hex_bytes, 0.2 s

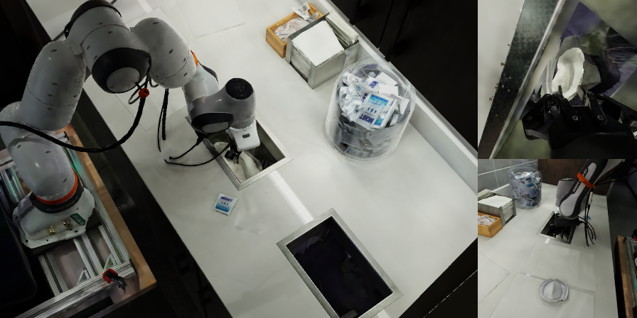R 2 1576 874, 0 100 0, 46 0 89, 44. Camera 1484, 0 88 48, 100 0 0

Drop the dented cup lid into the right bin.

80E8036798028027F47E9
